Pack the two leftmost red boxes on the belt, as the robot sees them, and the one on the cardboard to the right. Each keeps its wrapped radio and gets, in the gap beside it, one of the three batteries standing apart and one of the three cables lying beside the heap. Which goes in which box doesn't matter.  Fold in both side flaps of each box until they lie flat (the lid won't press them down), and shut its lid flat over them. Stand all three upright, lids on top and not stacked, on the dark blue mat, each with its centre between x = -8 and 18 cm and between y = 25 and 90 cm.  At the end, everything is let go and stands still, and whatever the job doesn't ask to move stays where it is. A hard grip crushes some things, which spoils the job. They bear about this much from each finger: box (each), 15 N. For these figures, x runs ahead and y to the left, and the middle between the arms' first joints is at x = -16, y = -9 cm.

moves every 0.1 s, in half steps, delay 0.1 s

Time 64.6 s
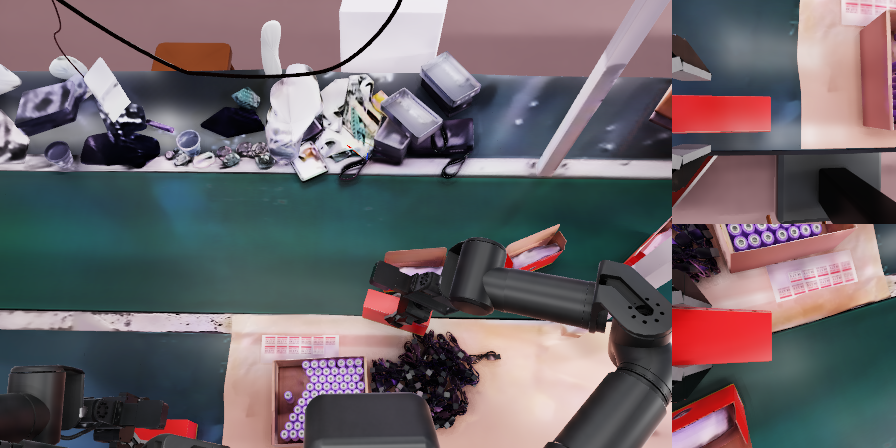C563 R524796351463592511529500596044e605702310 L402792287522597499498499400057e388657265

R385524567500492500500
R397522560500494500500
R408518553502494500500
R428520542
R439522536500496502500
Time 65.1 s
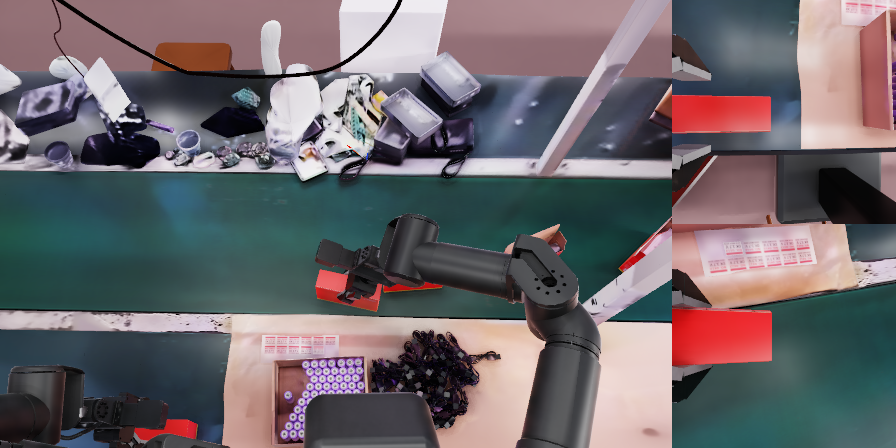C563 R499801365462592509522500597044e580708321 L402792287522597499498499400057e388657265

R464540523
R481554513
R496550501
R498534499
R500516500
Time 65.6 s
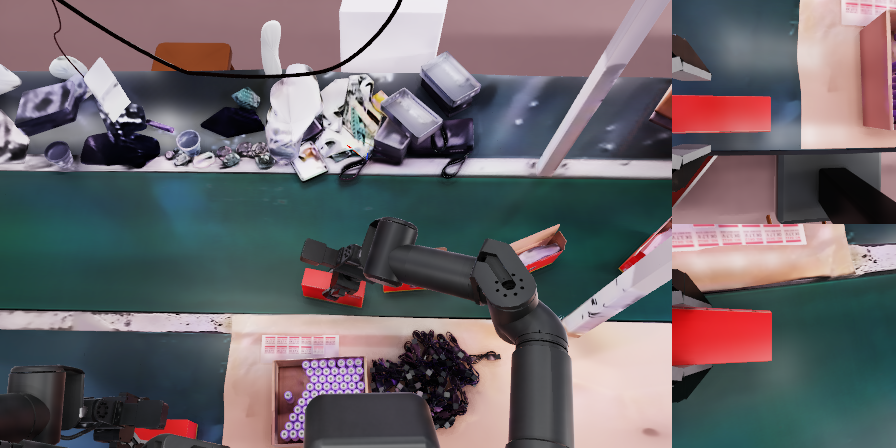C563 R494811368462592508521500598044e571714322 L402792287522597499498499400057e388657265

R500506500e499512496
hold
hold
hold
hold
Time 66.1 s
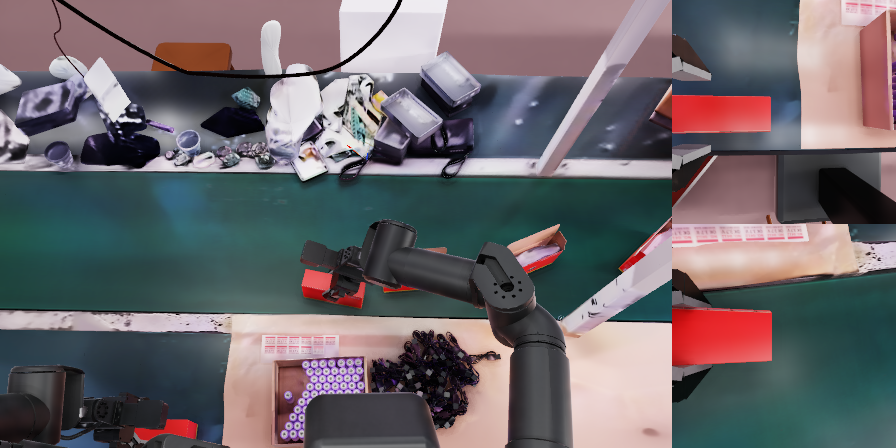C563 R494812368462592508521500598044e570715321 L402792287522597499498499400057e388657265

R500500500500500500515
R500500500500500500514
R500500500500500500511
hold
hold
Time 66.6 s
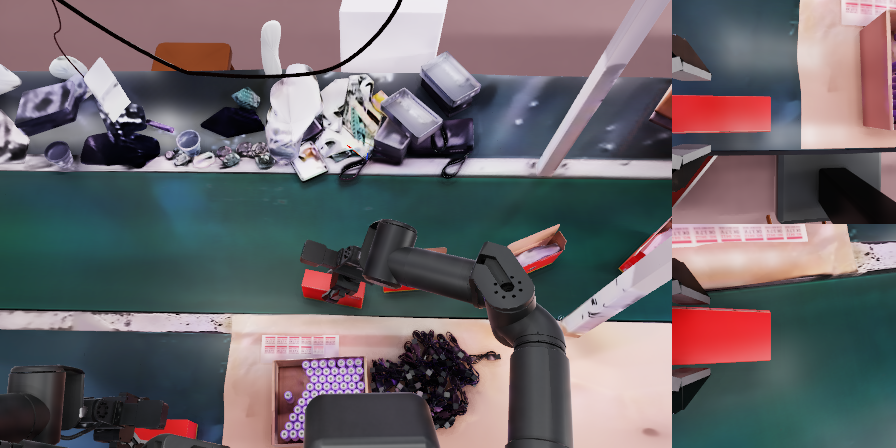C563 R493812368462592508521500598057e571714321 L402792287522597499498499400057e388657265

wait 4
R500476500
R500450500
R495428495
R492422485500498502500
R484438452502496508495
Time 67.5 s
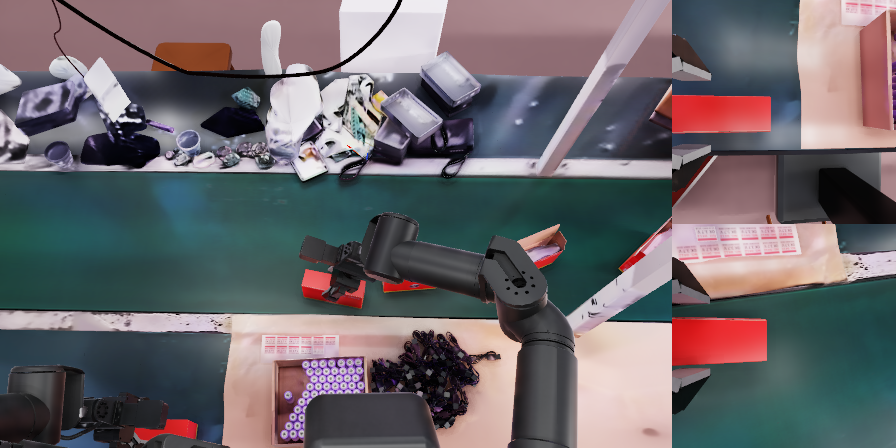C563 R493801365462592507521501598057e575711321 L402792287522597499498499400057e388657265

R479452429502494510495e547498491
R474466393497492513492
R464466377498490517492
R466482368500488516492
R466494368500486516492
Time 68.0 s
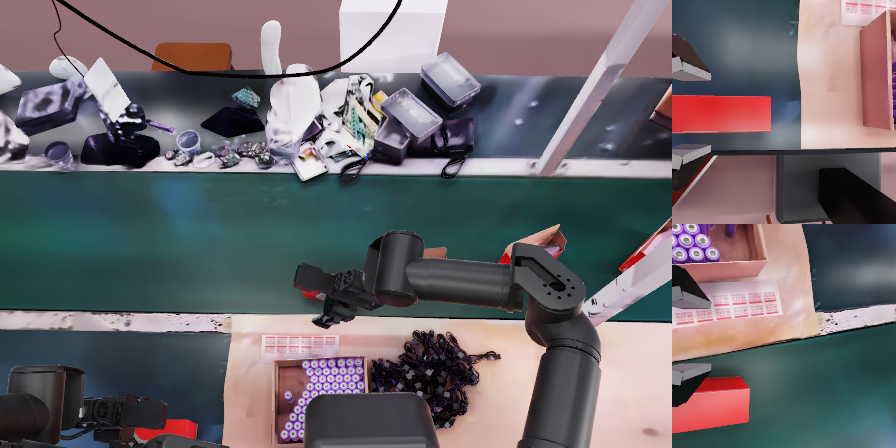C563 R486791341451587506515501599047e586712319 L402792287522597499498499400057e388657265

R467514366500486516492
R470524367500484518492
R476532376500486516492
R480530392501488512492
R485522421500490508495
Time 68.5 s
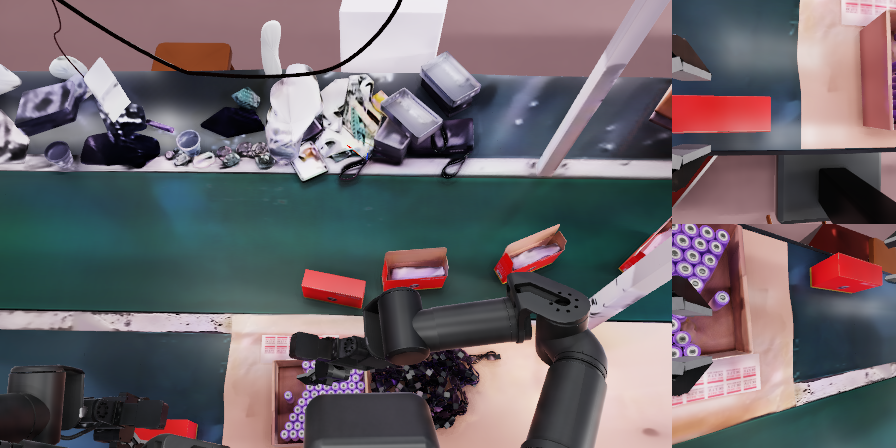C563 R479796311438579502503500600034e591721314 L402792287522597499498499400057e388657265

R489516445499494506500
R492508475
R497502486
R497498497
hold
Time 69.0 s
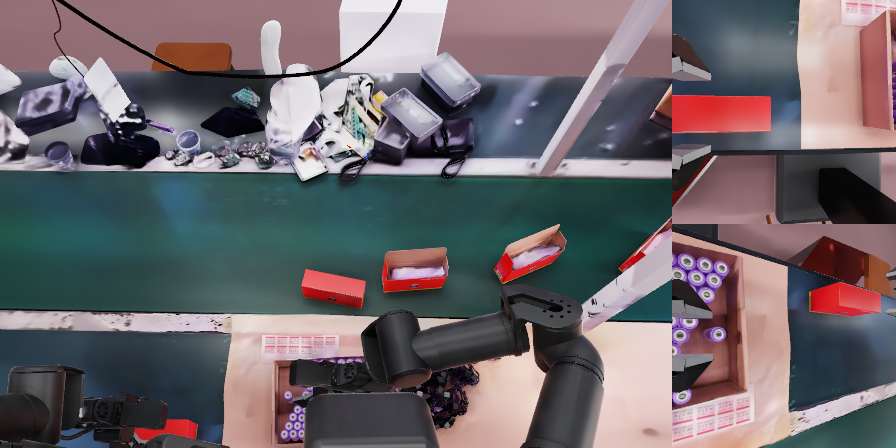C563 R478798304436577500500500600032e589726312 L402792287522597499498499400057e388657265

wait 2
R477508497
R458516498
R456520498
R465520500
R478526501
R489532498
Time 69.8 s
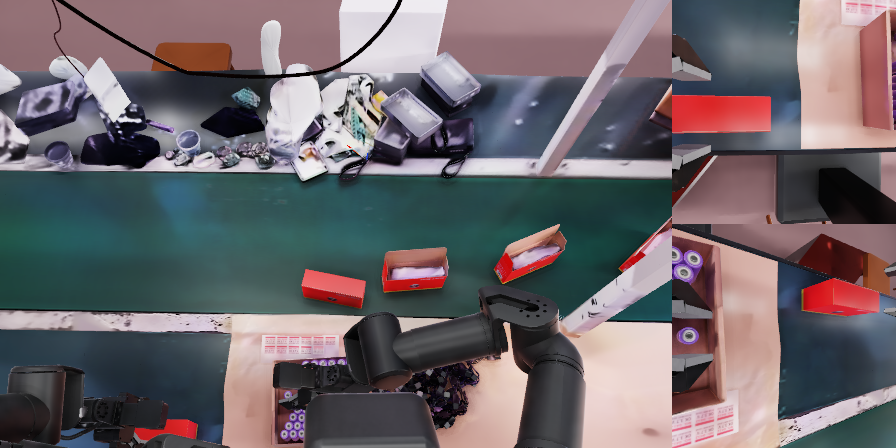C563 R469803304436577500500500600032e582730313 L402792287522597499498499400057e388657265

R499536496
R501534498
R502520500500500500475
R500508498500500500475
R500502500500500500484
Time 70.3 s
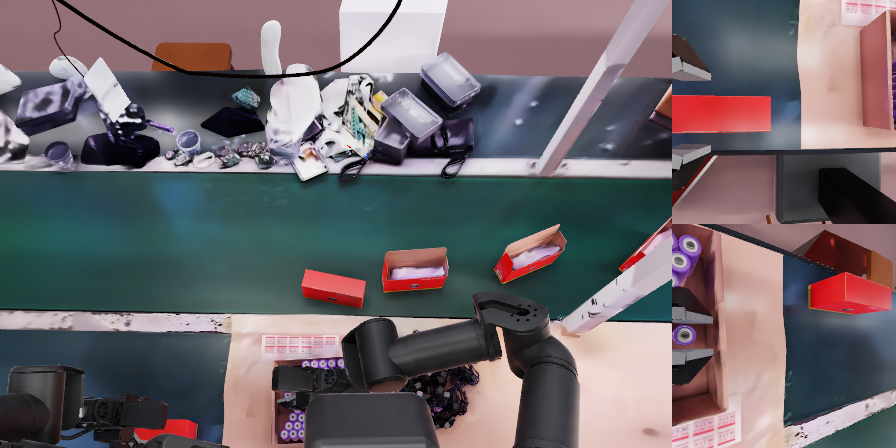C563 R469809304436577500500500600018e581732312 L402792287522597499498499400057e388657265

R500502500500500500490
R500502500500500500490
R500502500500500500490
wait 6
R502476500
R502452500
R497418505
R496402507
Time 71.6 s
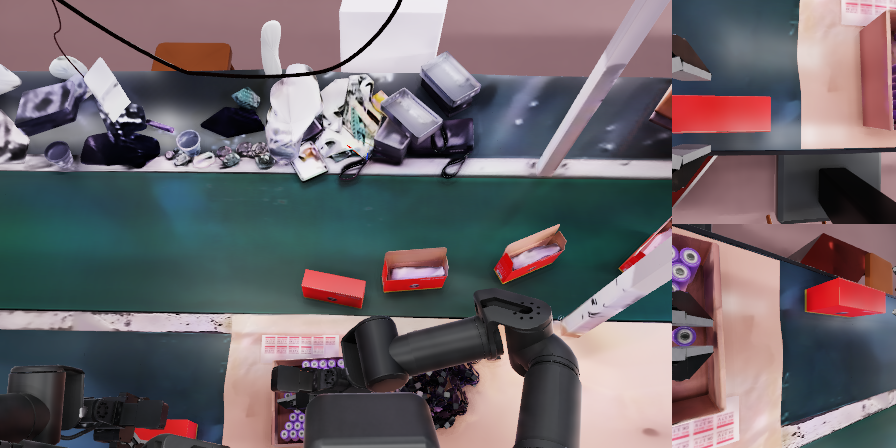C563 R469801303437577499500501600018e582729313 L402792287522597499498499400057e388657265

R501408512
R510426516
R532448529500502502490
R549462540499504502490
R576466558499508502490
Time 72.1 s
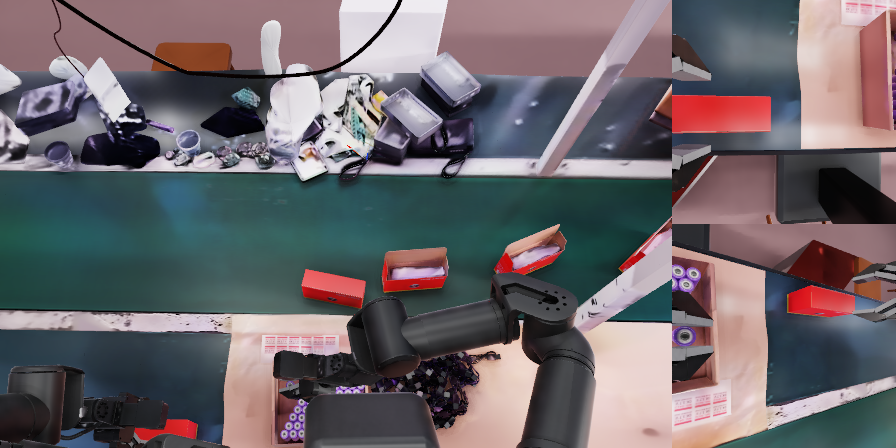C563 R475786307436577499501502600018e590720314 L402792287522597499498499400057e388657265

R591464570499510504490
R602466580501510504490
R605468577501510504490
R605474577500512502490
R607482577500512500490
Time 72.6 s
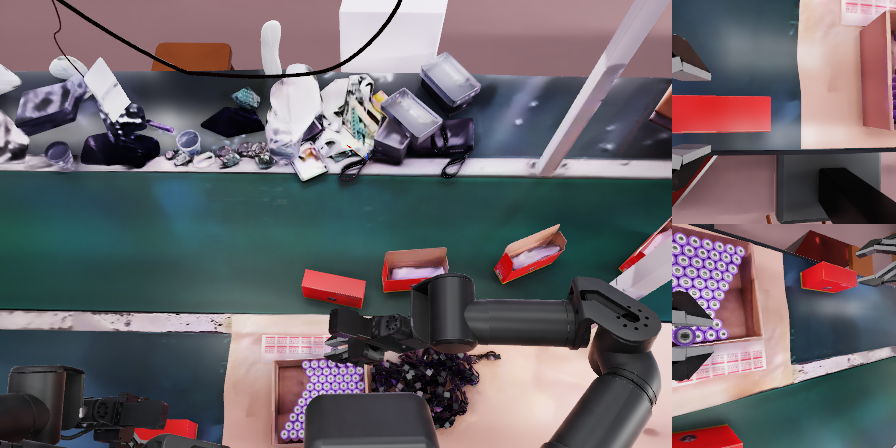C563 R500779325434575503508504600018e612710304 L402792287522597499498499400057e388657265

R608492581502512500490
R609498583504514499490
R608506579503514497490
R607510577503514497490
R595510569503512497490
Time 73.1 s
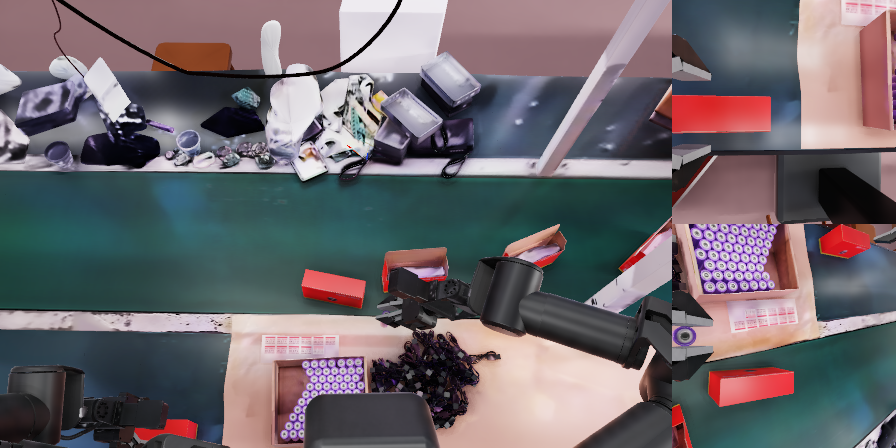C563 R527780344436576511518502598018e624705292 L402792287522597499498499400057e388657265

R585510562503512497490
R558504543501508498490
R540502529501506498490
R516496517
R506494507
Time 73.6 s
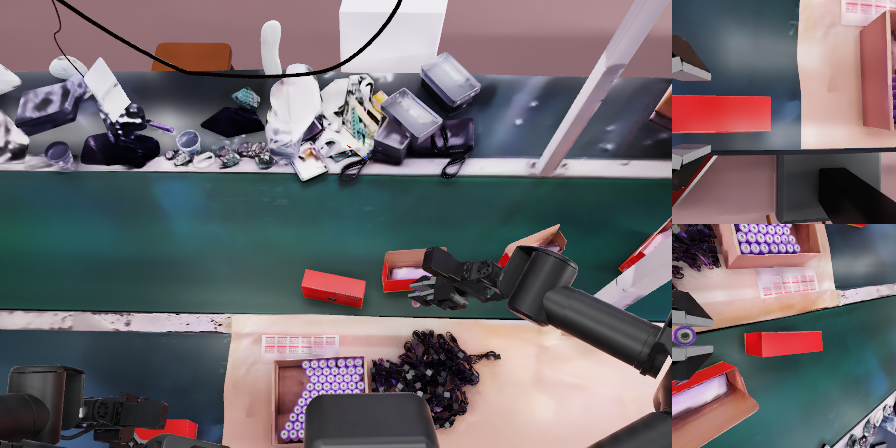C563 R541783354438577515525500597018e627704288 L402792287522597499498499400057e388657265

R500494502
R500494502
R500494502
R499494502
R499496502
R498496500
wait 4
R489504523
R478506546
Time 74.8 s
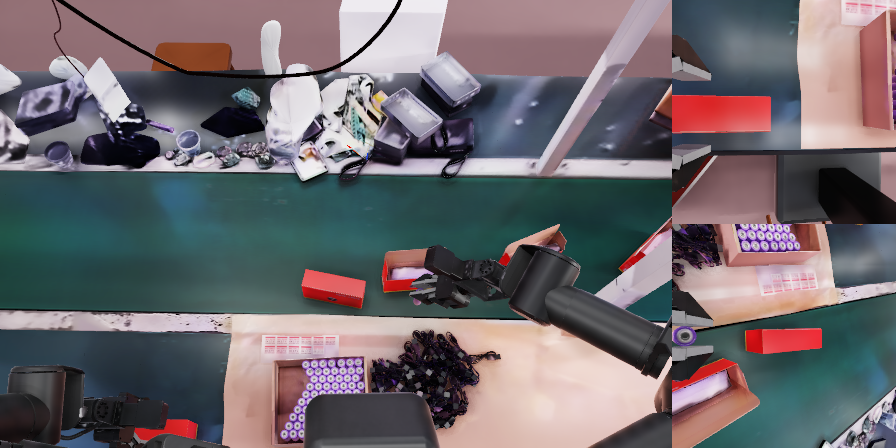C563 R541782356438577516525500597018e625705290 L402792287522597499498499400057e388657265

R464510564
R459514576
R464512562
R472510546
R470510530
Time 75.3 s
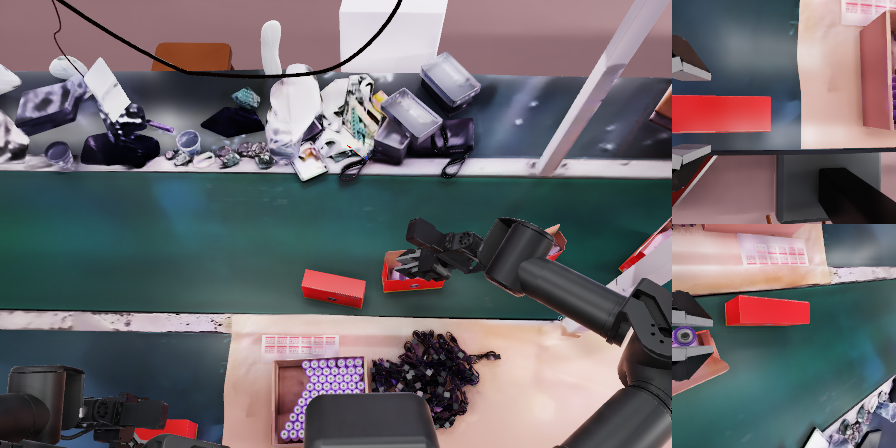C563 R533784372438577516525500597018e616707301 L402792287522597499498499400057e388657265

R464510521
R465508509
R469506499
R491512498
R512520499
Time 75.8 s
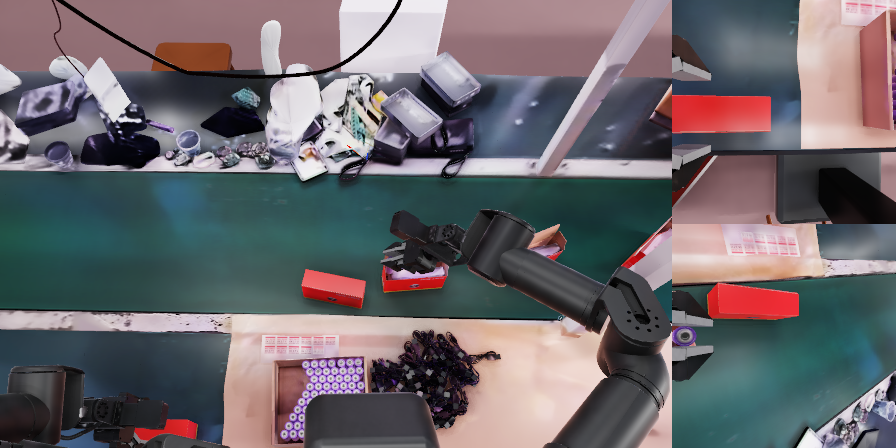C563 R526785374438577516525500597018e611709305 L402792287522597499498499400057e388657265

R518524500
R514524497
R502522493
R500524492
R498528492
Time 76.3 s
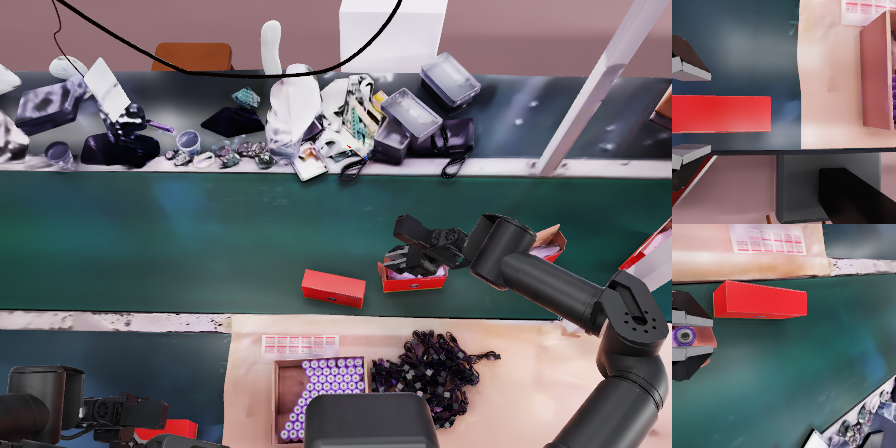C563 R528790374438577516525500597018e611711305 L402792287522597499498499400057e388657265

R496532493
R496540493
R499548494
R499546494
R499542496
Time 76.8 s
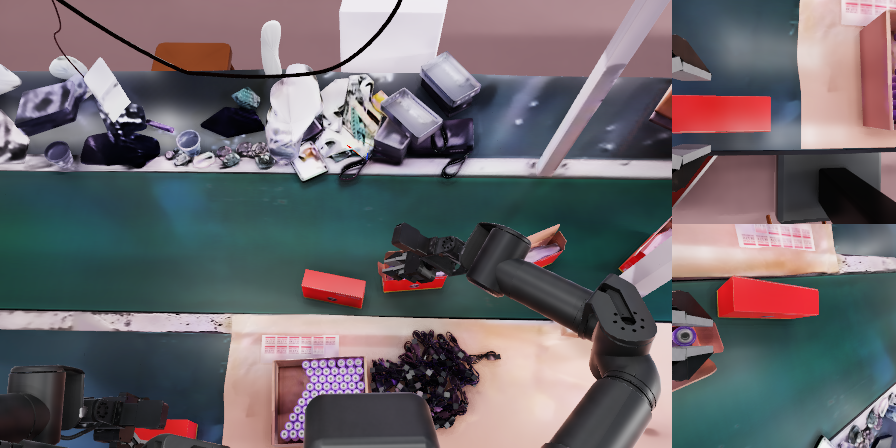C563 R528799373438577516525500597018e609715305 L402792287522597499498499400057e388657265

R497524497
R499512496
R498504499
R498504499
R497504497
R497504497
R500502498
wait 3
R500500500498500500514 L519498518502500493500
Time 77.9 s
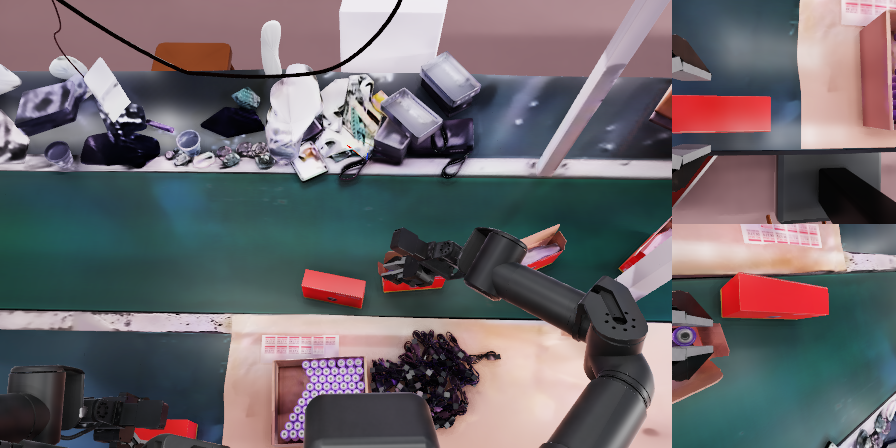C563 R528802373438577516525500597018e608717305 L402792287522597499498499400057e387658265

R500500500498500500506 L537498534505498486500
L564496560510494475500
L585494578512492466500
R500476500 L594492588513492462500
R500454500 L596492590513492462500
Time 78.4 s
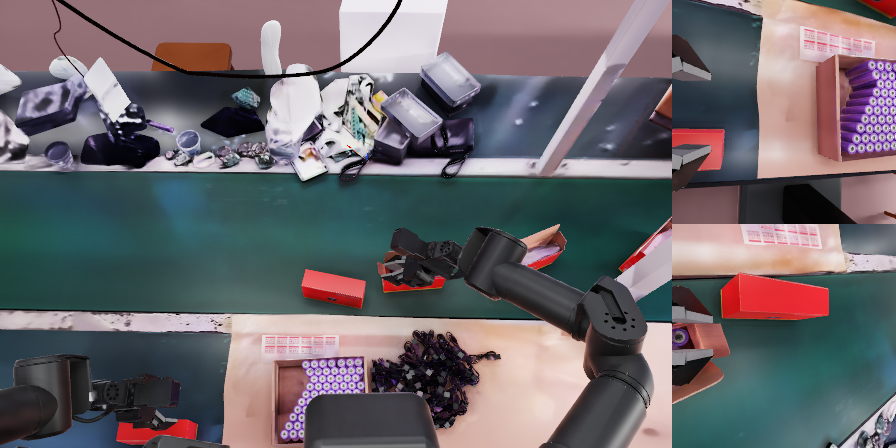C563 R528801372438577515525501597024e610716304 L419791301545589508505506400057e383667263

R512440497505500503500 L597492592512492464505
R522444488507500502500 L598492591512494466505
R548462470509504504507 L597494592512498472500
R565472453512504507507 L598496589508500475500
R594484432515504509512 L600498589503502481500
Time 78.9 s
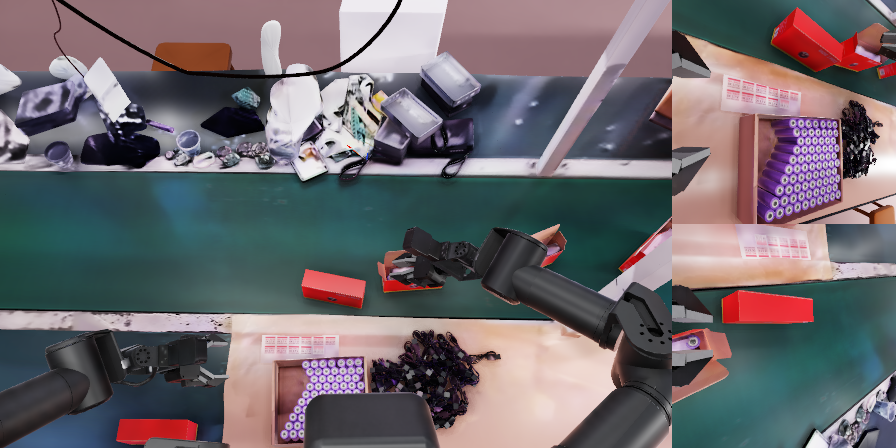C563 R536789367436573521526495596029e620710295 L444790324567573516511512401062e378693262

R606486419517506510509 L600500589503504487500
R615500414513502509511 L601496595502508493500
R612512413508498508507 L603496594501512496500
R613534417501494504507 L606496596500514502500
R612550419496488501500 L605502592496518507500
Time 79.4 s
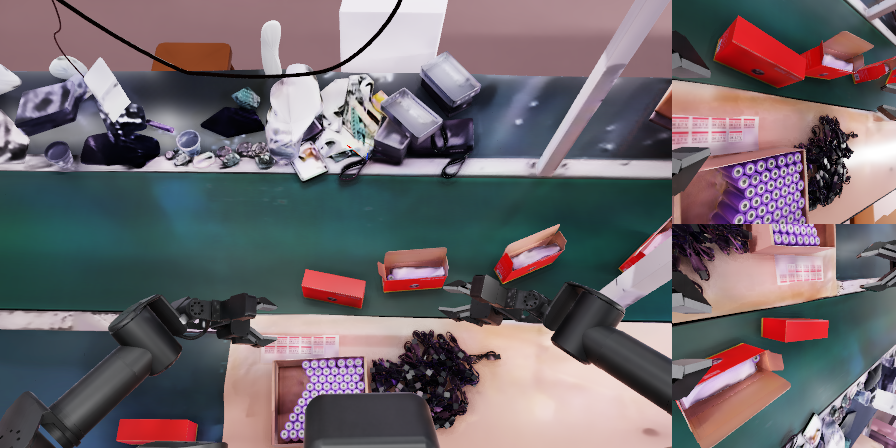C563 R563789346429565528525486596043e635707271 L468793344569572507501509400062e388731269

R611564425491484498500 L606502589495520512500
R610574428489482497500 L604506590493520514500
R598572437489484497500 L593506576493520514500
R585568444489484497500 L580506567495518514500e605508594
R560550461491488496500 L555504548496512509500e579504563
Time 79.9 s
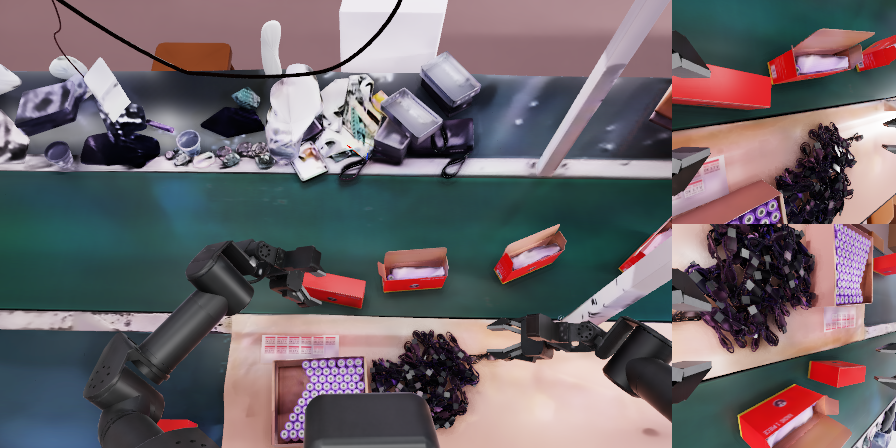C563 R587805329426566511508493599045e635709266 L492795363559580490482501402062e411744294

R543534473493492498500 L543502531497508505500
R519514487 L516504517
R509508494 L508500506
hold
hold
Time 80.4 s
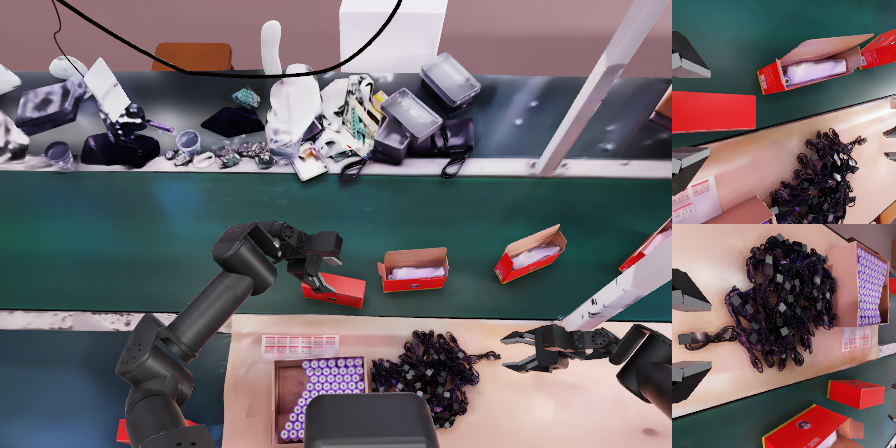C563 R593809326426567506505496600045e634713269 L497795368557581487479500402062e421744301

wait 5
R488516503 L502524500
R478530503 L504548499
R473536500 L503560495
R477538499500502500500 L501560496
R485538497 L500552498498498499495
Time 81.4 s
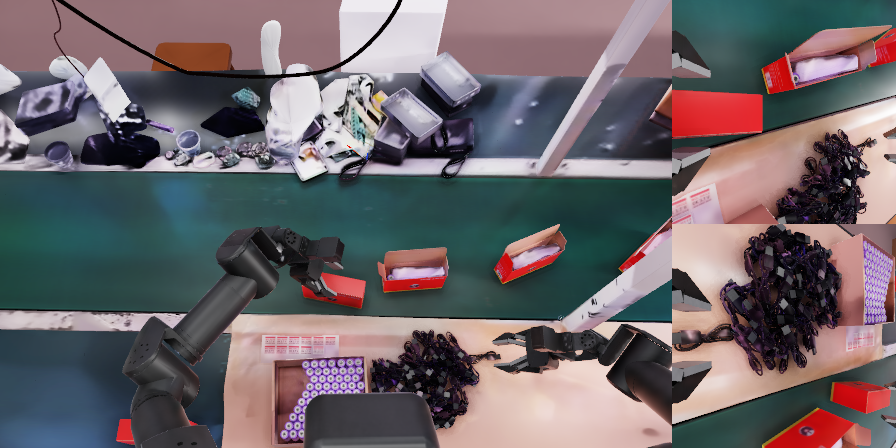C563 R588815327426567507506495600045e632716272 L498805368557581487478500402062e424746301

R493536496 L499546496498498500495
R500530498 L500526498498500500492
R502526500 L500508498500500500492
R504514499500500500495 L500500500500500500492
R504504499500500500495 L500500500500500500492
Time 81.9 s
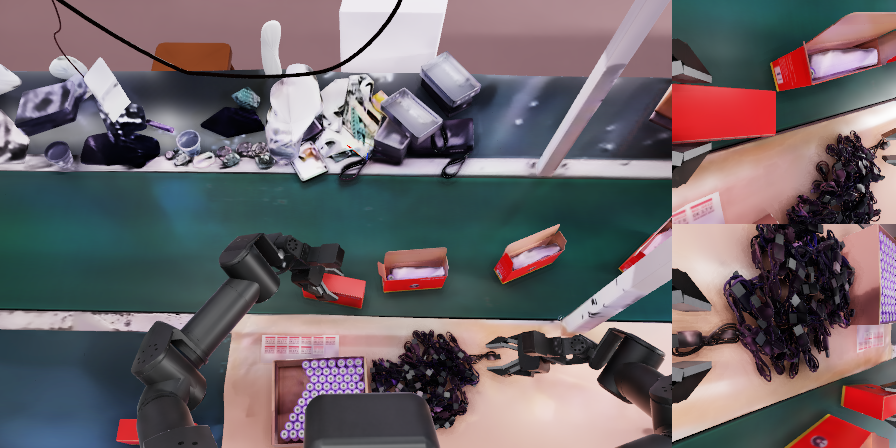C563 R587822326426567507505496600044e629721275 L498811367558581487478500402051e426747301

R504498501500500500492 L498502500500500500492
R502498500500500500492 L500500500500500500492
R500500500500500500492 L500500500500500500492
R500500502500500500492 L500500500500500500493
R500500502500500500492 L500500500500500500495
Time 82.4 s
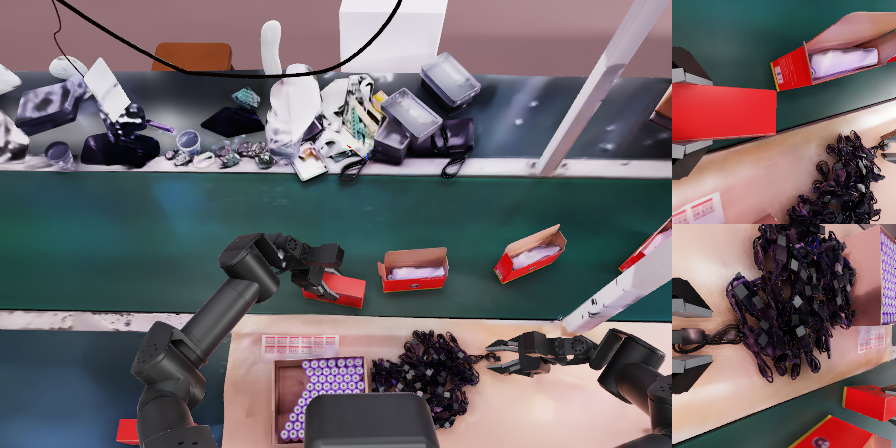C563 R588822326426567507505496600032e629721275 L498811367558581487478500402044e426747301

R500500500500500500492 L500500500500500500495
R500500500500500500492 L500500500500500500506
R500500500500500500492
R500500500500500500492
R500500500500500500492
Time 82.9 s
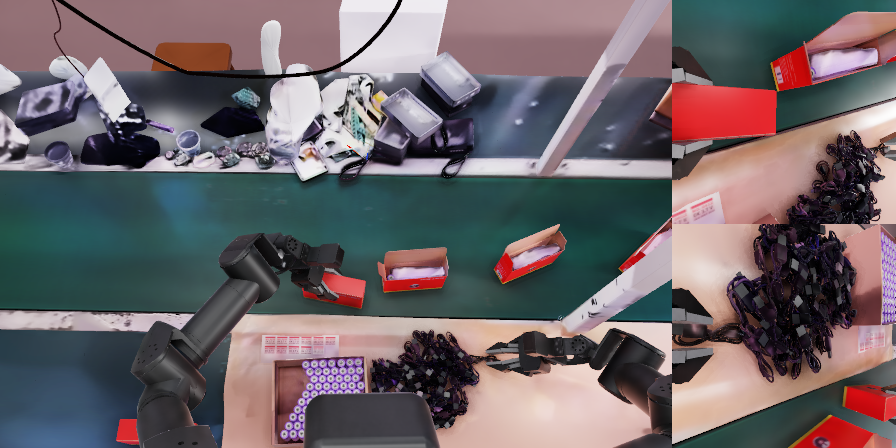C563 R588822326426567507505496600019e629721275 L498811367558581487478500402044e426747301

R500500500500500500492
R500500500500500500492
R500500500500500500495
R500474500500500500495 L498476499
R500448500500500500506 L495454497
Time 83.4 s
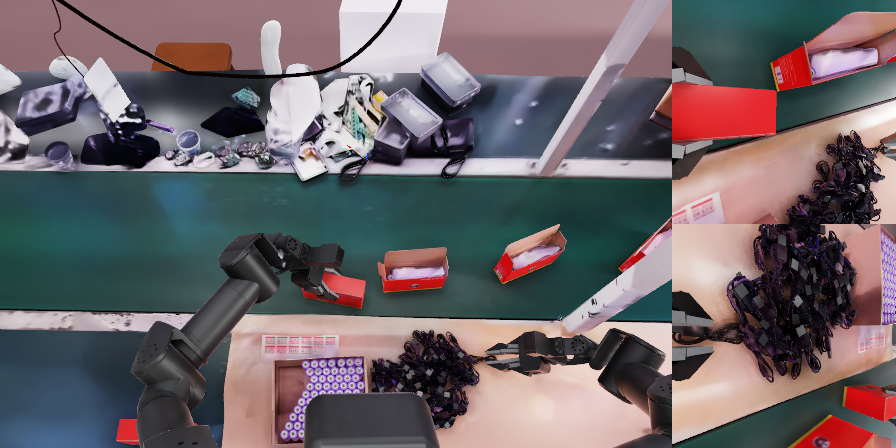C563 R587821326426567506505497600017e630719273 L497810367557581486478499402044e424747300

R498418509505498497500 L472454488
R491400513508494492500 L449466477
R472404528516480482500 L418484458
R456420538522470472500 L403492448500504498500
R443428547525464469500 L386496439
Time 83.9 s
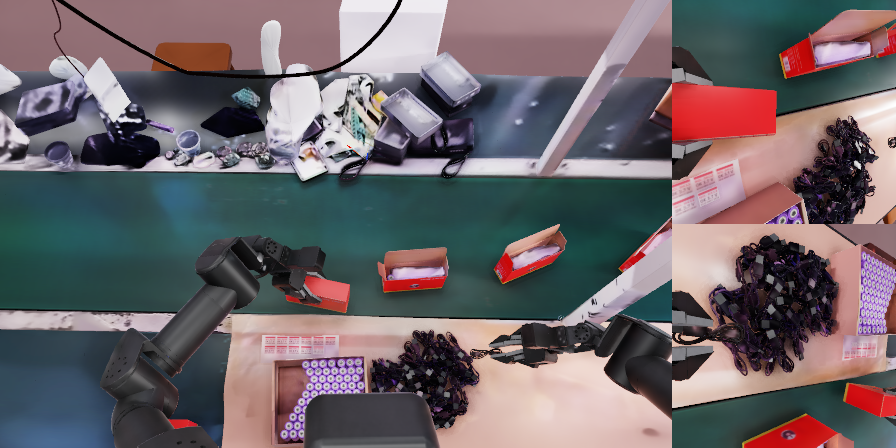C563 R583802329436577503491489599017e636707266 L483803359558580486477500403044e410744292

R445434544527462467500 L379496435
R443438545526462465500 L378496431e420470417
R441440543526462465500 L380498429e428462417
R439446544529462466500 L381500426500496500500
R441452543529462468500 L379502425500492502500
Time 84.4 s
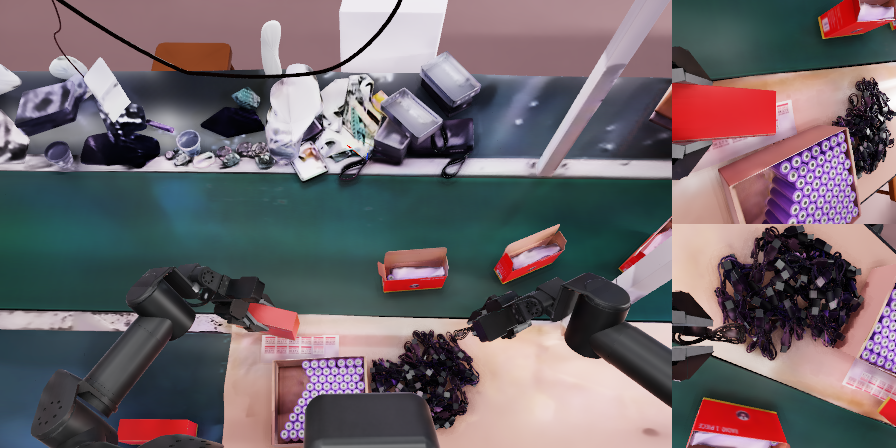C563 R571788339465593505452477585017e634702272 L452802342558580487478500403044e390733274

R440460541529462468500 L382504420499490502500
R441464543529462468500 L383504417499490502500
R438474542530462470500 L384508415499488502500
R441482543532462472500 L382510414497486503500
R440492539532462472500 L391512416495486503500
